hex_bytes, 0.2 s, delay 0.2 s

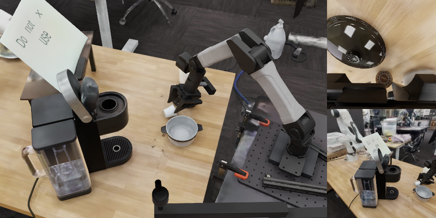R 38 1007 939, -33 93 -13, 41 2 -91, 61. Camera 1050, 0 74 67, 100 0 0

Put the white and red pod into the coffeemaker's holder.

8117FB84180D7FE8082DE
